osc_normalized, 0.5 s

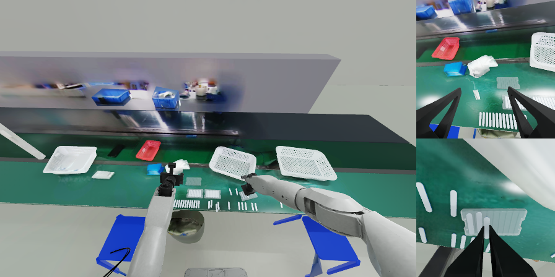R 569 -232 31, 0 -1 -100, 23 -97 1, 9. L 604 280 250, 79 7 -61, -1 -99 -12, 90. Base. Camera 157 59 1012, 71 0 -70, 0 -100 0

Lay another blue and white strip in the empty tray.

[0.004, 0.016, -0.034, 0.003, -0.001, 0.003, 0.46, 0.000, 0.000, 0.000, 0.000, 0.000, 0.000, -0.99, 0.000, 0.000, 0.000]
